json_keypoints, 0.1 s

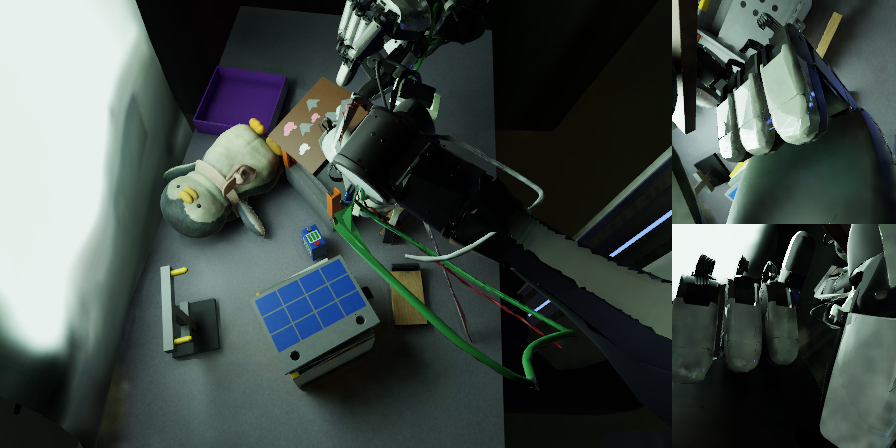R 443 -65 230, 19 93 -30, -57 -14 -81, 30, tips 41 100 69, 45 45 74, 24 75 5, 38 73 -10, 51 70 -25. L 464 15 218, 74 -55 -37, -45 0 -89, 8, tips 35 -86 71, 37 -51 74, 22 -73 12, 37 -72 -1, 51 -71 -14. Camera 461 380 678, 1 -46 -89, -100 -2 0
{"right": {"points": [420.1, -177.3, 265.9, 457.6, -61.7, 249.8, 428.9, -68.8, 209.5], "thumb": [41.2, 100.1, 68.6], "index": [45.2, 45.2, 73.7], "middle": [24.2, 75.0, 4.9], "ring": [38.1, 72.6, -9.8], "little": [50.8, 69.5, -25.3]}, "left": {"points": [375.1, 81.6, 263.0, 457.9, 15.0, 205.4, 470.8, 15.1, 230.8], "thumb": [35.3, -86.2, 71.5], "index": [37.3, -51.3, 73.8], "middle": [21.9, -72.9, 12.2], "ring": [36.9, -72.0, -0.6], "little": [51.4, -70.6, -13.7]}}

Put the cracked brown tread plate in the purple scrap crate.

{"right": {"points": [433.5, -171.2, 260.4, 471.7, -54.8, 247.2, 439.3, -63.1, 201.4], "thumb": [41.2, 99.3, 68.4], "index": [45.2, 46.0, 73.5]}, "left": {"points": [375.1, 81.5, 263.1, 459.8, 15.0, 209.2, 468.9, 15.0, 227.0], "thumb": [35.3, -86.3, 71.5], "index": [37.3, -51.3, 73.9]}}
